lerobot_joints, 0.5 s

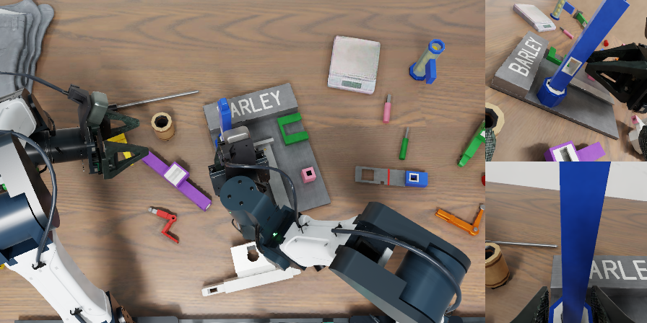R joints 56 110 42 49 37 11, 341 63 118, 92 28 -27, 29 -96 2, 28. L joints 23 121 76 -80 72 95, 340 226 140, 23 -94 -26, -80 -33 50, 90. Camera 22 38 925, 33 0 -95, 0 -100 0
{"right_j1.pos": 55.6, "right_j2.pos": 110.0, "right_j3.pos": 41.6, "right_j4.pos": 48.8, "right_j5.pos": 36.9, "right_j6.pos": 11.1, "right_grip.pos": 31, "left_j1.pos": 22.8, "left_j2.pos": 120.8, "left_j3.pos": 76.2, "left_j4.pos": -80.0, "left_j5.pos": 72.2, "left_j6.pos": 94.7, "left_grip.pos": 99}

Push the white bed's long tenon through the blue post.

{"right_j1.pos": 57.4, "right_j2.pos": 106.1, "right_j3.pos": 38.8, "right_j4.pos": 48.8, "right_j5.pos": 39.6, "right_j6.pos": 11.8, "right_grip.pos": 31, "left_j1.pos": 22.8, "left_j2.pos": 120.7, "left_j3.pos": 76.2, "left_j4.pos": -80.0, "left_j5.pos": 72.2, "left_j6.pos": 94.7, "left_grip.pos": 100}
